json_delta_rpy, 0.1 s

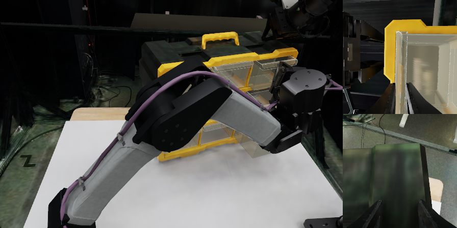R 410 -200 326, 65 18 -74, 26 -97 0, 36. L 297 -191 287, 98 -13 14, 15 0 -99, 10. Camera -229 145 554, 78 -10 -61, -8 -100 5

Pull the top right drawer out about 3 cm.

{"left": {"rotation": {"roll": 0.0, "pitch": 0.2, "yaw": 0.0}, "grip": 0.06}}
